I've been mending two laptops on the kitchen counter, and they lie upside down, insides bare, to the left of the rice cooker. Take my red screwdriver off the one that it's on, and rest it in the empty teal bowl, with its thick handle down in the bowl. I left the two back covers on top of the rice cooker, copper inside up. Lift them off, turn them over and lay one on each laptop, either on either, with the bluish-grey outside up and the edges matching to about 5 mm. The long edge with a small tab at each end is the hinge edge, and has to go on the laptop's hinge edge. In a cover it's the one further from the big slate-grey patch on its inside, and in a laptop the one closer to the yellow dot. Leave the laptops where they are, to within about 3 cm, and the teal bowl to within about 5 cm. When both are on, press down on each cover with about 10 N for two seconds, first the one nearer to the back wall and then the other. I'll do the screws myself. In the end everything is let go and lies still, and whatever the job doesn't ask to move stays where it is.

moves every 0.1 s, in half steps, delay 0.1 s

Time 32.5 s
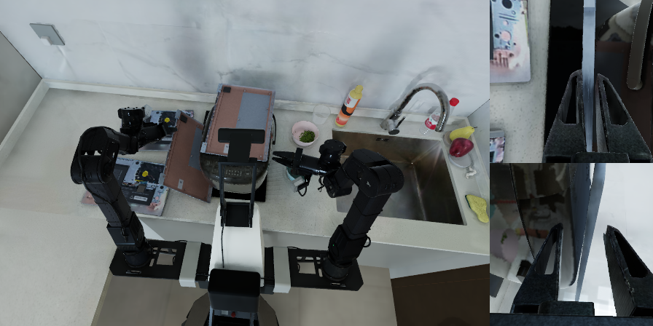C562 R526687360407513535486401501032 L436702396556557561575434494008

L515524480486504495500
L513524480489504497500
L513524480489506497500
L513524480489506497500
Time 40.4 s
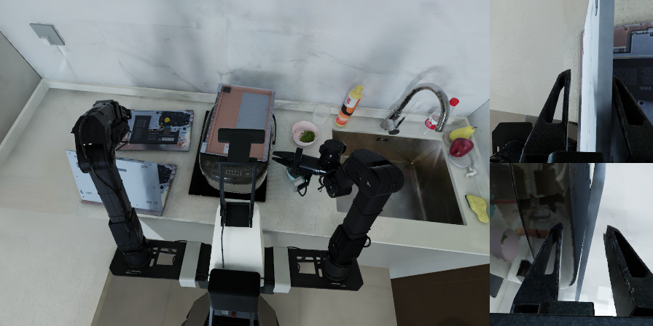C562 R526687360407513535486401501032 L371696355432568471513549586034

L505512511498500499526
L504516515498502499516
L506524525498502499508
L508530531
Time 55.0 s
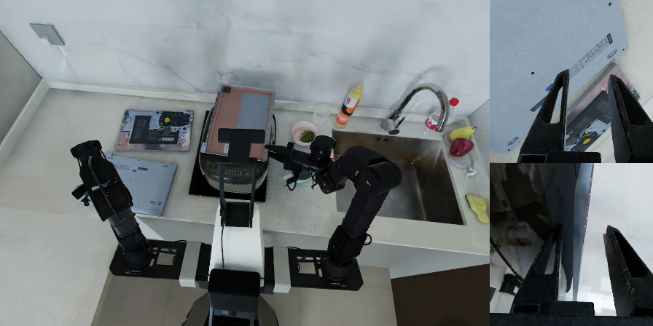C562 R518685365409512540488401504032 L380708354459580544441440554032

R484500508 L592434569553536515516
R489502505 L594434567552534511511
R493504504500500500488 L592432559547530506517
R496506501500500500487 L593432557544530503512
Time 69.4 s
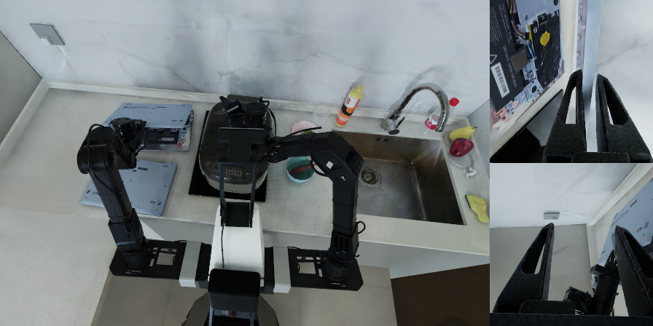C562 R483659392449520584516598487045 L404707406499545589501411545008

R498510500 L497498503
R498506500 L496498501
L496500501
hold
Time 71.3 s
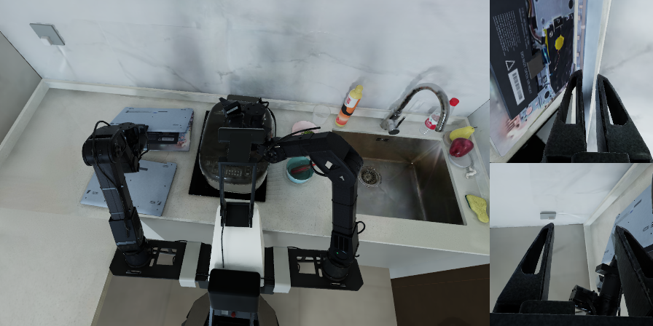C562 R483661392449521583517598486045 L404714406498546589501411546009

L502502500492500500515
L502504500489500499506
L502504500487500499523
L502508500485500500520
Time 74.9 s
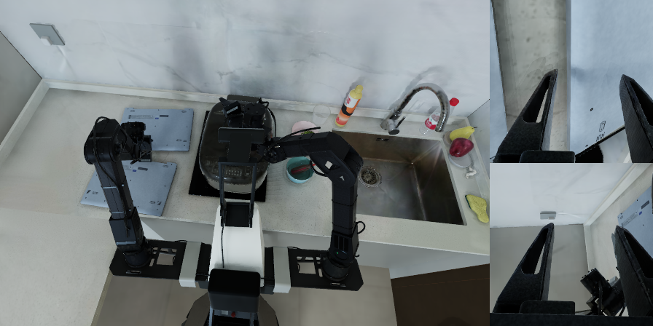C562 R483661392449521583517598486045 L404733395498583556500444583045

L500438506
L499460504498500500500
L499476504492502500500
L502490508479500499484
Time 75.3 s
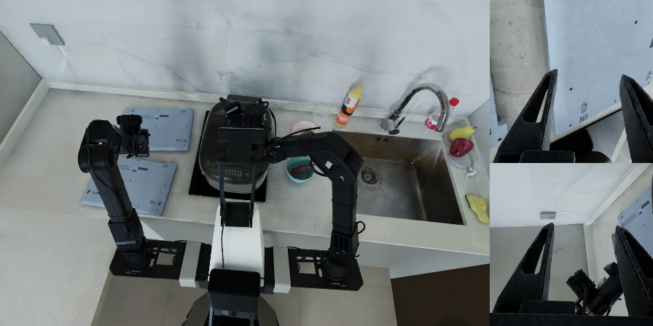C562 R483661392449521583517598486045 L404724395498584555501445584045

L505496513468496498484
L512500524463494499477
L520502528461494500485
L523500531463498501483
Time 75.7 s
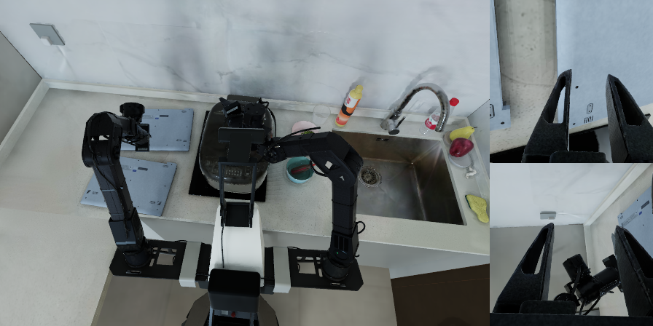C562 R483661392449521583517598486045 L406724397497595531497469595017

L522498536466500503490
L520504536468504502490
L519512534471506499500
L513518526479504497500
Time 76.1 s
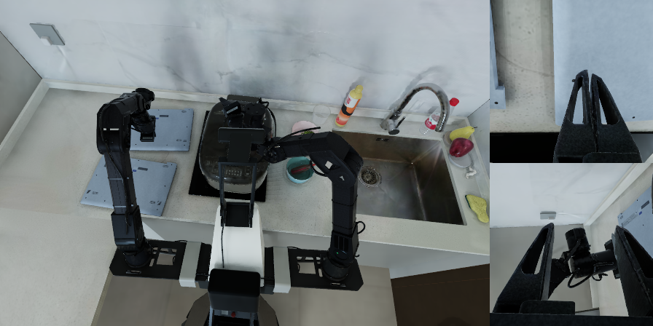C562 R483661392449521583517598486045 L409725402497600508498492600000

L509520518484502496500
L504512509493502496500
L502504508
hold
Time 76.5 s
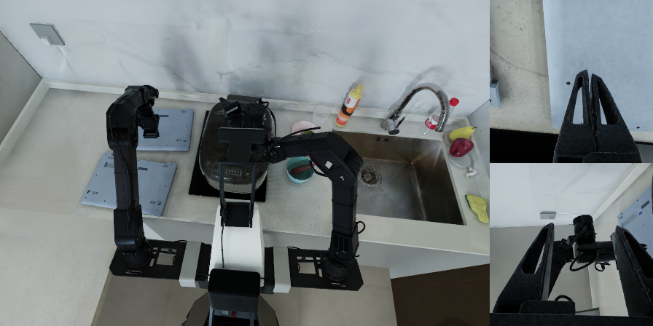C562 R483661392449521583517598486045 L411728404499600501499499600000

hold
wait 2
L500508500
L500516500
L500534500
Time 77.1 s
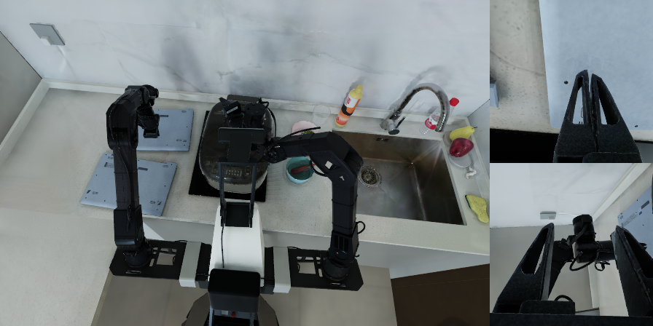C562 R483661392449521583517598486045 L411728404499600502500498600000

L500546498
L500546494
L500534492
L500524494
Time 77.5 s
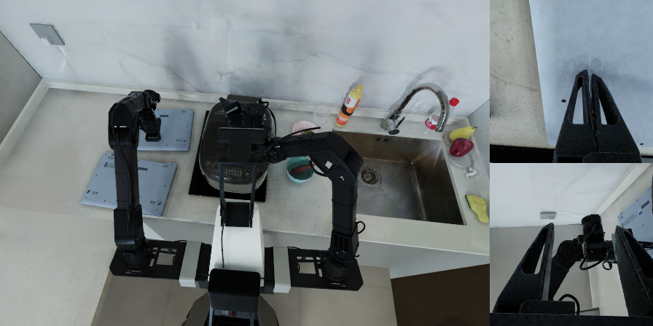C562 R483661392449521583517598486045 L410736404499600501500499600000

L501522496
L500524494
L500528494
L500530494
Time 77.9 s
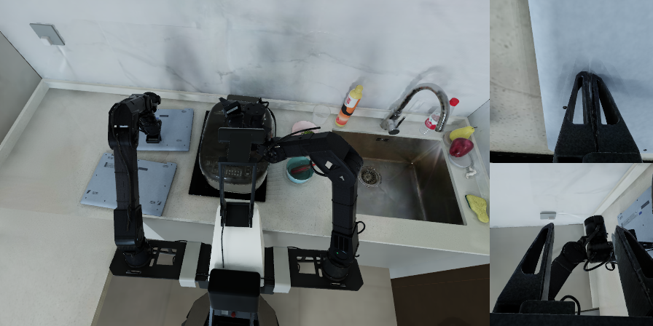C562 R483661392449521583517598486045 L410737404499600503500497600000

L500532494
L500530494
L500530494
L500530494
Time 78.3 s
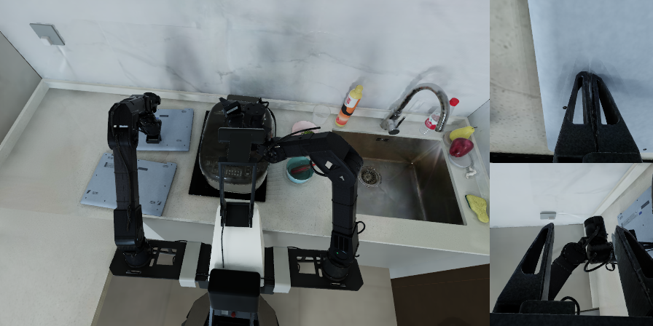C562 R483661392449521583517598486045 L410737404499600504500496600000

L500530494
L500530494
L500530494
L500530494
L500530494
L500530494
L500530494
L500530494
L500530494
L500532494
L500530494
L500530494
L500530494
L500530494
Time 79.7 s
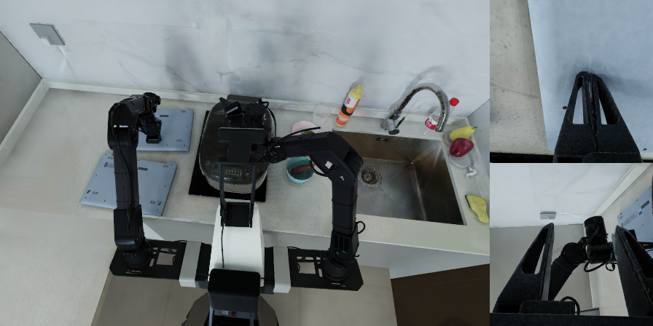C562 R483661392449521583517598486045 L410737404499600504500496600000

L500530494
L500530494
L500530494
L500530494
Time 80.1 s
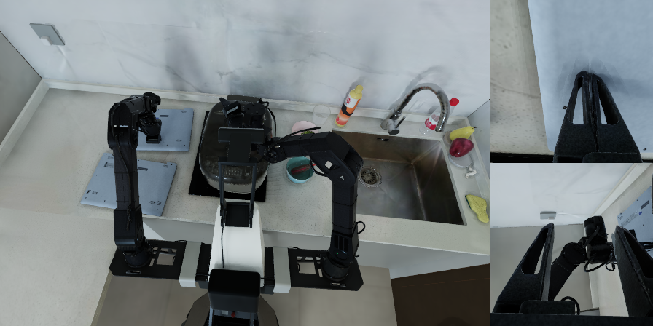C562 R483661392449521583517598486045 L410737404499600504500496600000

L500530494
L500530494
L500530494
L500530494
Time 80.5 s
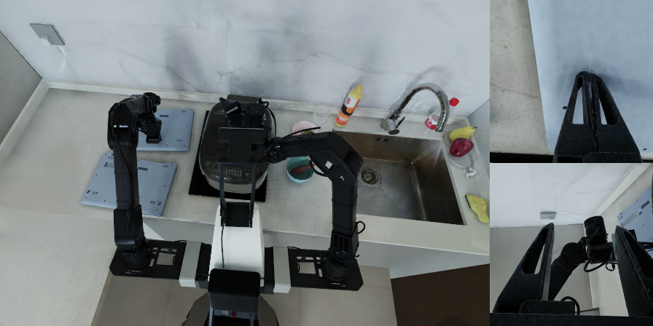C562 R483661392449521583517598486045 L410737404499600504500496600000

L500530494
L500530494
L500530494
L501524496
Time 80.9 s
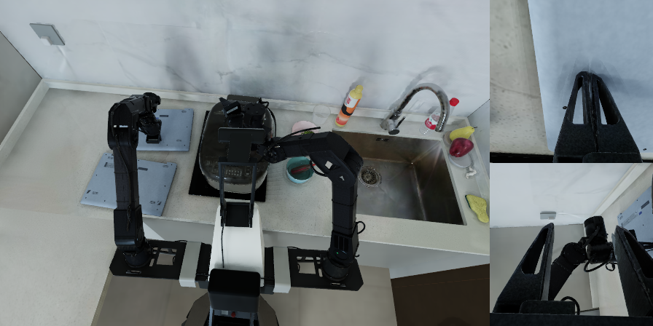C562 R483661392449521583517598486045 L410737404499600504500496600000

L501518496
L500500500
L500482502
L500458502
L501440504
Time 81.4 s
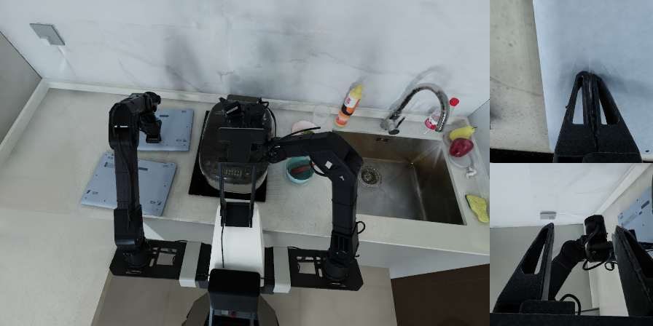C562 R483661392449521583517598486045 L410736403499600500499500600000

L500446506
L500462506
L493478496504494499500
L486486487505488497500
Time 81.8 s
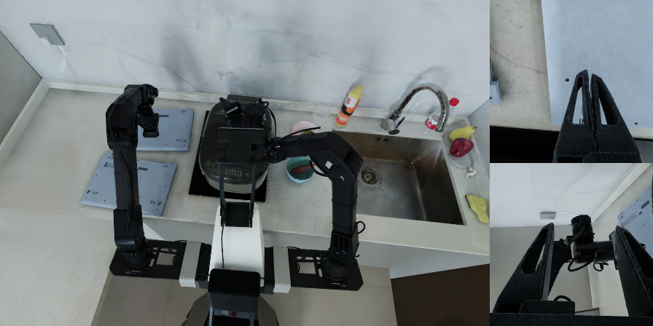C562 R483661392449521583517598486045 L410726404499600502499498600000

L453496452500476498500
L425506426494470500500
L407512404488470503500
L408510400487472505500
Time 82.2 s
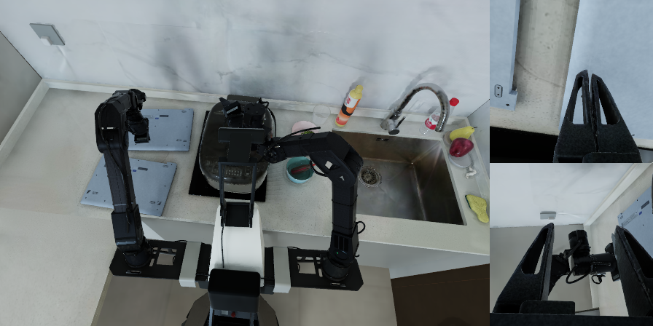C562 R483661392449521583517598486045 L401726395500600501485499599000

L415504402497476503500
L420502407504476501500
L452524440504484501500
L483548473502492501500
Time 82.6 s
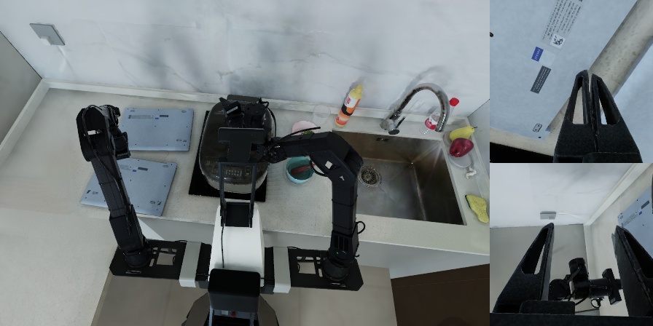C562 R483661392449521583517598486045 L383728377498600501468498595000

L504552493
L506542490
L505528495
L503524497
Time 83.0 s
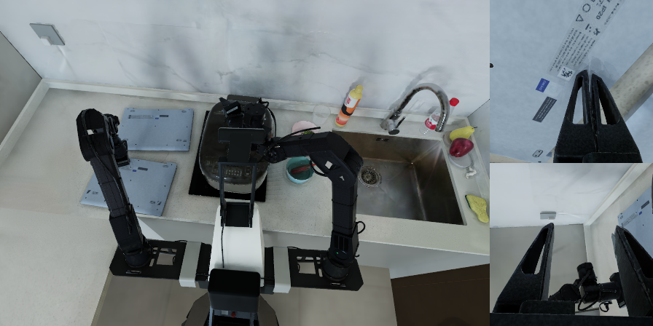C562 R483661392449521583517598486045 L384735376498600501468498595000

L503520497
L503522495
L504518493
L504518493
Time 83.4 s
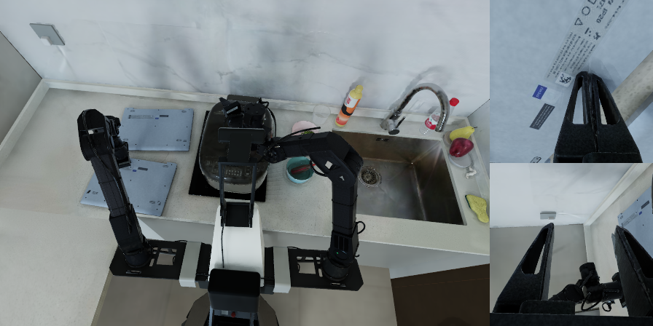C562 R483661392449521583517598486045 L384737377498600503468497595000

L504518493
L504518493
L504518493
L504518493
L504518493
L504518493
L504518493
L504518493
L504518493
L504518493
L504518493
L504518493
L504518493
L504518493
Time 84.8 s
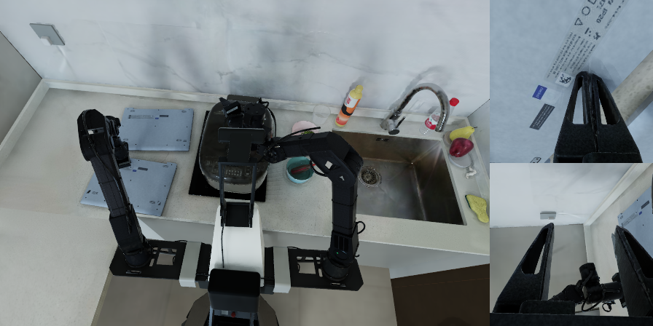C562 R483661392449521583517598486045 L384737377497600503468496595000

L504518493
L504518493
L504518493
L504518493
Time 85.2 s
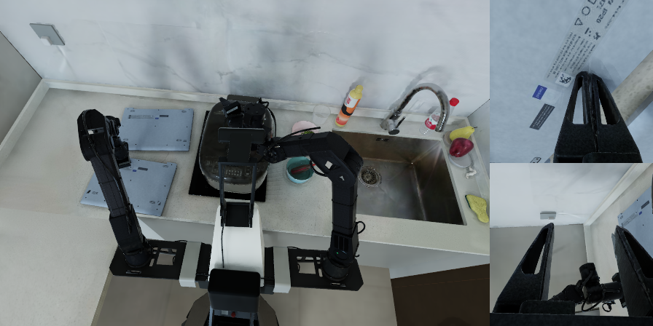C562 R483661392449521583517598486045 L384737377497600503468496595000

L504518493
L504518493
L504518493
L504518493
